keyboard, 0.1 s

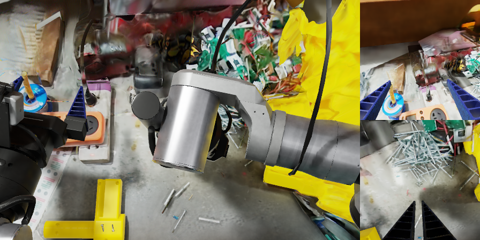R 29 773 238, 7 97 24, 96 0 -28, 14. L -219 643 304, 16 26 95, 99 2 -17, 103. Camera 835, 0 94 35, 100 0 0

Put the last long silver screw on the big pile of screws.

R> a8 f1 s26 e3 x3
